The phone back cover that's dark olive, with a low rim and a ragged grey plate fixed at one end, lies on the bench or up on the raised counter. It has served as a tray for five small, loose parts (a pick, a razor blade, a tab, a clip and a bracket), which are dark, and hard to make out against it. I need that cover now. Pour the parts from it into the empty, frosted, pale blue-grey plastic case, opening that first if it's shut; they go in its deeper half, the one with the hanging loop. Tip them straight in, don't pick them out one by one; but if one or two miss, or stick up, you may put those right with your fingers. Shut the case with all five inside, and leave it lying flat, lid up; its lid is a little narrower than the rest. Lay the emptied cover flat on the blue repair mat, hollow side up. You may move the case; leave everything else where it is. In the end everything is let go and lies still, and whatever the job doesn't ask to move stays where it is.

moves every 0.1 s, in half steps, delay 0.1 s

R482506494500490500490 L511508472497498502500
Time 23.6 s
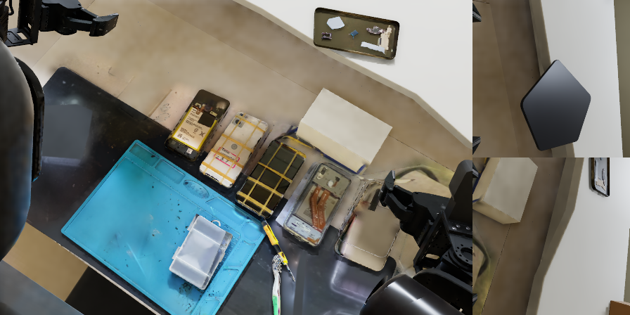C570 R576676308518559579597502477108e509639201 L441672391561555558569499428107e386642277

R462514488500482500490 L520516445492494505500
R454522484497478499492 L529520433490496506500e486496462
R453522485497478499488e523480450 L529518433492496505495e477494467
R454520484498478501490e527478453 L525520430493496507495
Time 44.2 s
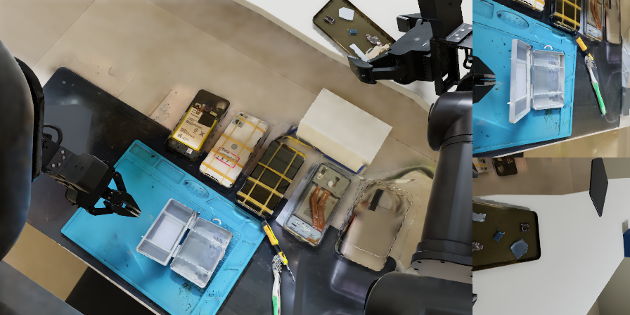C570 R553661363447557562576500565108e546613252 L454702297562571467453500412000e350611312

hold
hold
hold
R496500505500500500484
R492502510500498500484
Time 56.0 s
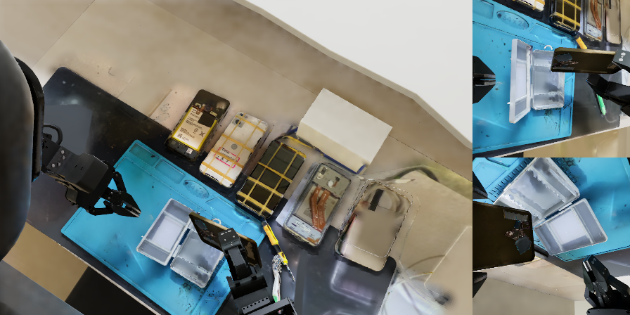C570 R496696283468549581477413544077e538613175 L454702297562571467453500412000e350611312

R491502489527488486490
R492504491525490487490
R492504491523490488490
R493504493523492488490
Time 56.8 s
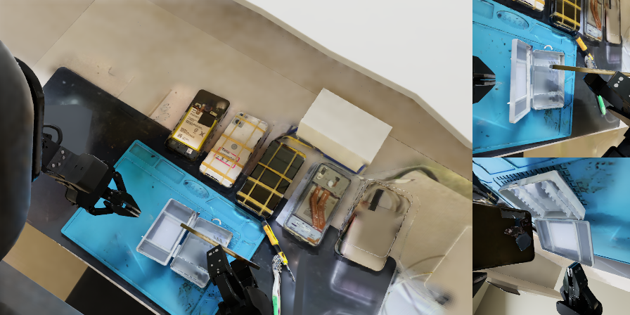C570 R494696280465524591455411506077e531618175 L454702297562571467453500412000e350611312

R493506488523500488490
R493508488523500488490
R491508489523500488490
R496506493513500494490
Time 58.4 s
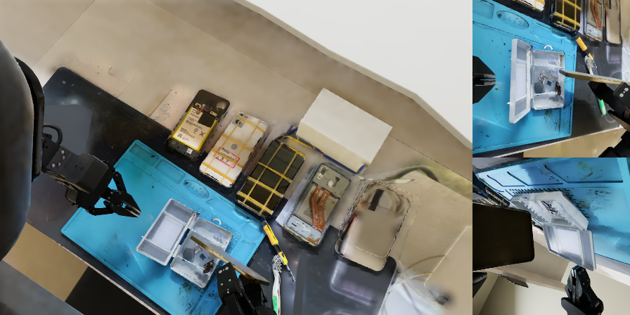C570 R499697274467521592459409506077e532616173 L454702297562571467453500412000e350611312

R532496480472504522490
R527496483472502522490
R524498485472502522490
R520500490473504521490 L512528493
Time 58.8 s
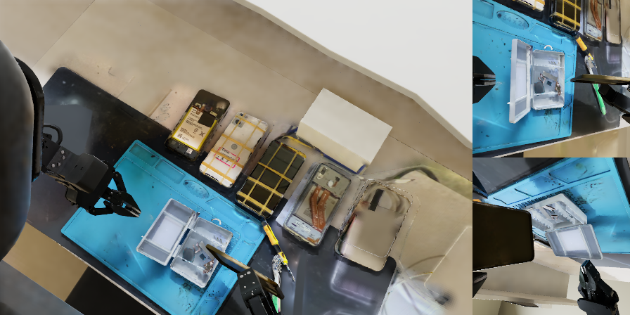C570 R506696269465536586479407531077e541607173 L454702297562571467453500412000e351613312

R519500493475504520490 L525554487
R512498497484502512490 L521542485
R512500497482502513490 L520512487
R508504495475502520490 L528492485
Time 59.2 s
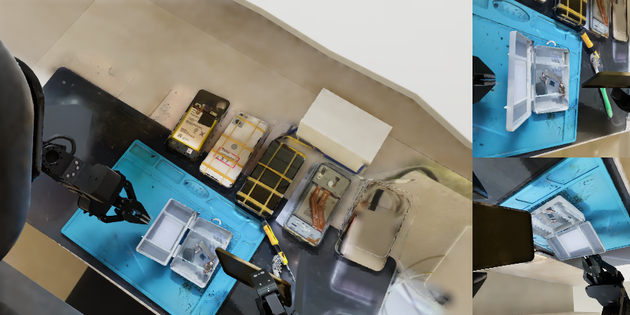C570 R508697267462544581490411544077e546603174 L458709295562571467453500412000e354617310

R517504497473502521490 L531474481
R517506497472504522490 L527464486
R517506497472504522490 L529462486
R517504497473504521490 L532464487
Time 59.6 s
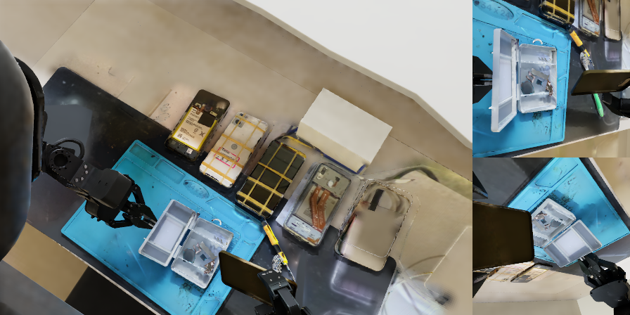C570 R510698266454554571509424564077e549601177 L463704292561572467453500412000e356619310

R518506496472504520490 L544466480
R516506495472504522490 L552472474
R515506493472504522490 L557484471
R513506494472504522490 L556496470
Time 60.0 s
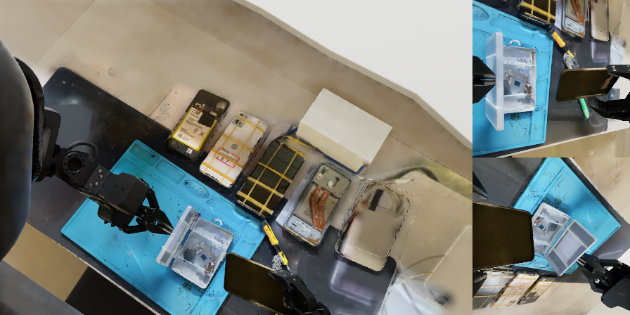C570 R513700264447560560523442578077e551602180 L472700287562571467453500412000e361623309

R513506494472504522490 L555510471e543540475
R513508494472504522490 L551522473e544540472
R513508494472504522490 L541536475
R511506495473504524490 L533544477
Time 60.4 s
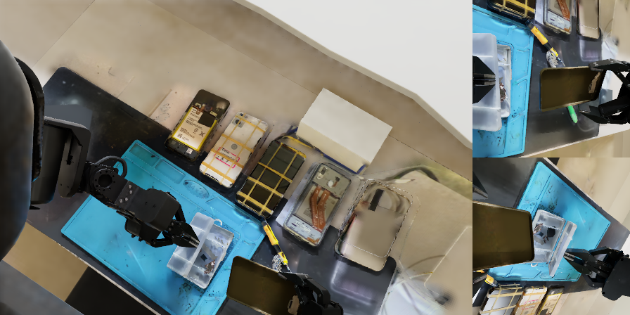C570 R515701262438562548534466588077e551605183 L483703282562571467453500412000e369630305

R511506495473504524490 L524538485
R511506495472504522490 L515528490
R511506495475504520490 L495490503500500500514
R511506498478504518490 L480452513500500500508
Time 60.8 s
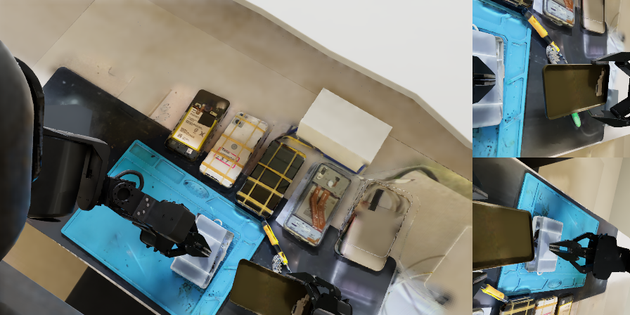C570 R517702261429560539540488591077e550609186 L486708280562571467453500412001e373632304

R508506497482504513490 L479448515499500498505
R504502500492502505490 L466468521499500498511
L445486529500500500512
L438490536500500500509
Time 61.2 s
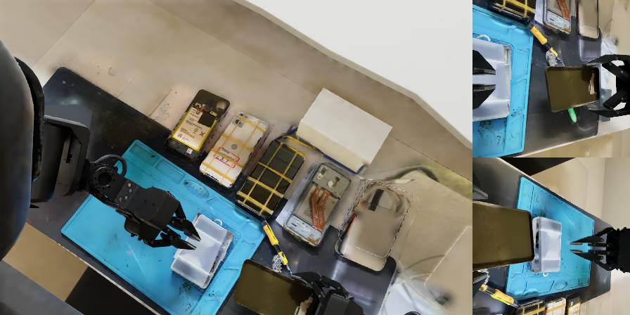C570 R518703261426558534542500591077e550611188 L478700286562571467453500412016e365627307

L458492524
L459492525500500500516
L449488527500500500515
L438492536501500502510e453460504
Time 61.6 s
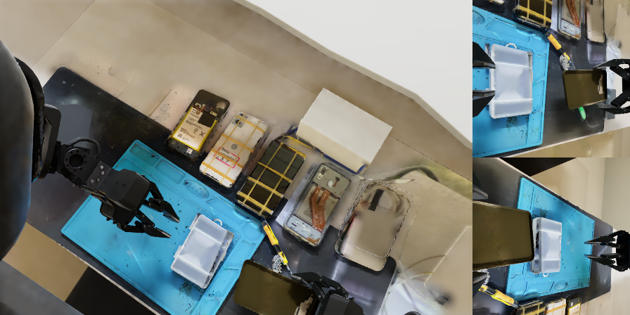C570 R518703260426558534542500591077e550611188 L467699292562571467453500412030e357620309

L460494523e470474497
L459494525500498500515
L446490531497500499514
L436492540500500500509
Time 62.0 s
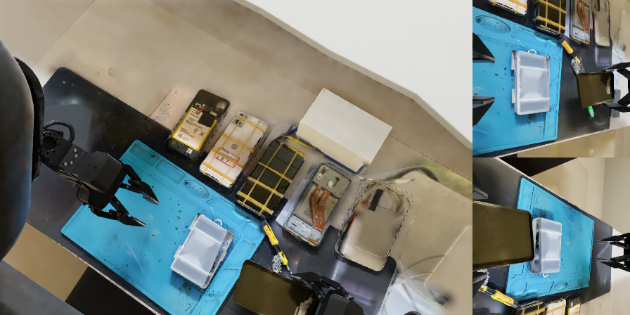C570 R518703260426558534542500591077e550610188 L458696298563570466453500412044e350612311

L456496528
L457496525499498503515
L448492530498500501515
L436492540501500502510
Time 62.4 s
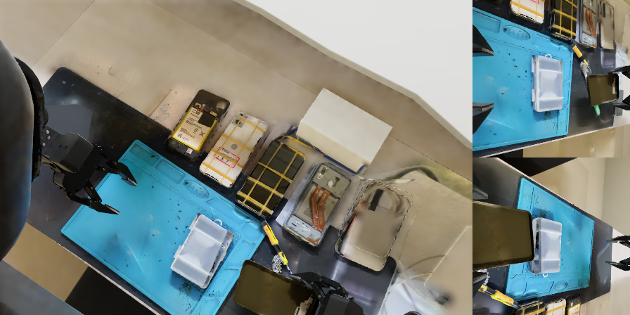C570 R518703260426558534542500591077e550610188 L448695304563570466453500412058e345604313

L455496526
L457496525501500502515
L448492530500500500515
L437496539501498502510
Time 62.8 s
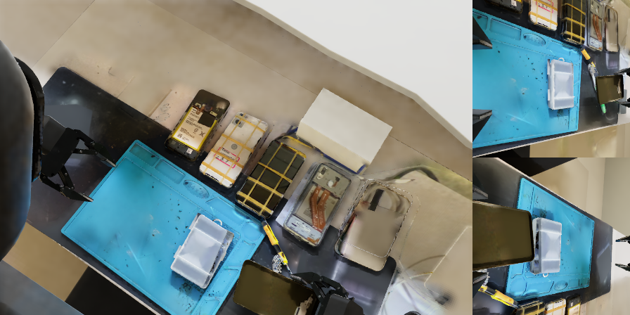C570 R518703260426558534542500591077e550610188 L439693309563570467453500412068e341597314

L455498526
L463498521498500501515
L468496520498500501515
L466498521501500502510
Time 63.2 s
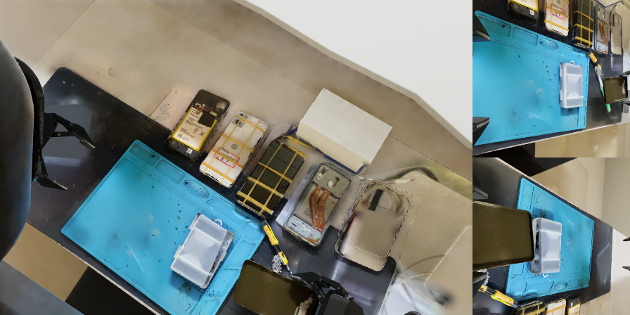C570 R518703260426558534542500591077e550610188 L430692315563571467453500412083e339590316

L473496514
L479498511
L482500509
L485500507
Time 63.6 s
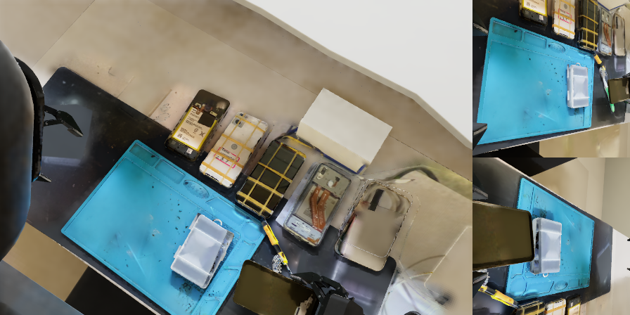C570 R518703260426558534542500591077e550610188 L425691318562571467453500412089e339587316

L485500507
L485498507
L485500507
L490500504
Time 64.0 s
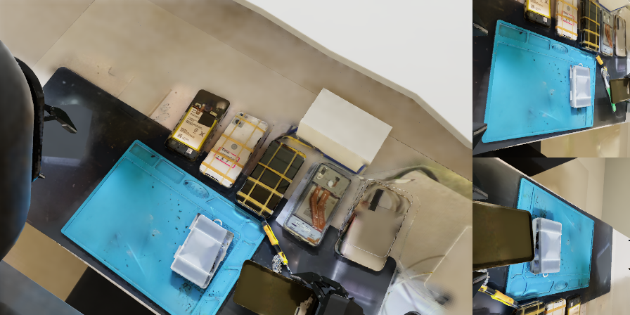C570 R518703260426558534542500591077e550610188 L423691320562571467453500412089e338586317

L496500500
hold
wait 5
R473496514
R447492528
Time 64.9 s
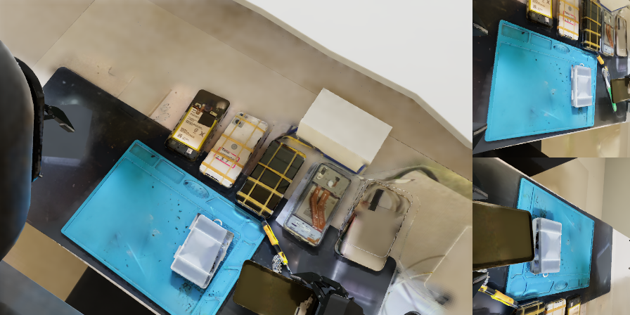C570 R517703262426558534542501591077e550611188 L422691320562571467453500412089e338585317

R431488533
R454492521
R454494521
R446496527500502500490
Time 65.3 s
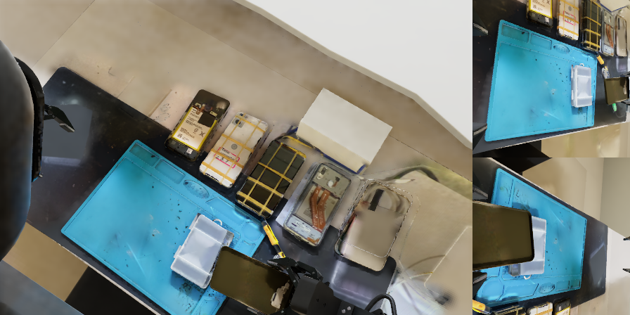C570 R507701267426558534542501591077e549611188 L422691320562571467453500412089e338585317

R430488534
R454492521
R455496523501502502490
R448502530
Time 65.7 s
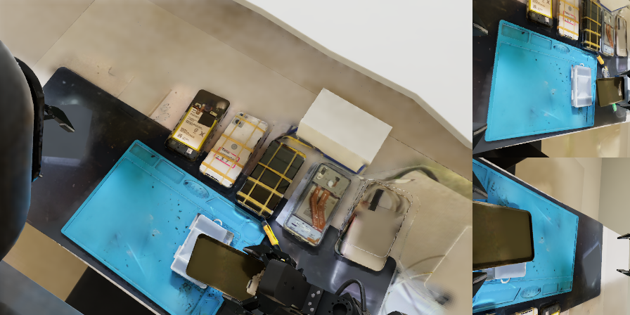C570 R497700272426558535543501590077e547614188 L422691320562571467453500412089e338585317

R430496534
R457496525
R457500525
R447508533502502499490
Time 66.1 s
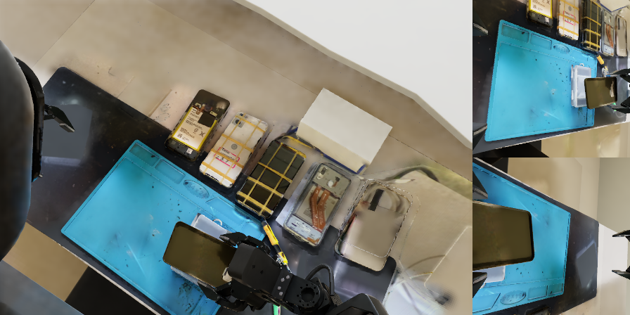C570 R487701278427558535544501590077e543619190 L422691320562571467453500412089e338585317

R430506539
R457504525
R458506524
R451516531500502500490
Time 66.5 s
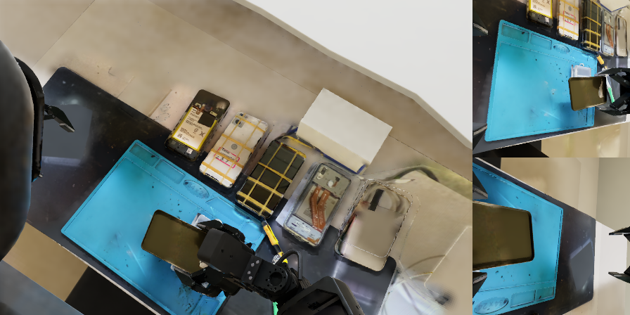C570 R476702284427558536544500590077e538625194 L422691320562571467453500412089e338585317

R435518536
R460512523
R460512523502502499490e465524512
R452522530e456530520
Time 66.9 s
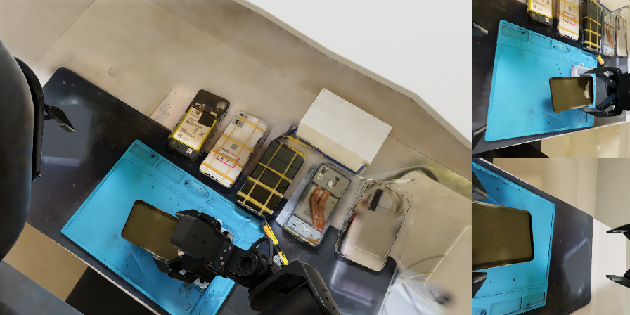C570 R466705289427558536545500590077e531630198 L422691320562571467453500412089e338585317

R440520533
R462516522498502501490
R469516519
R473522517
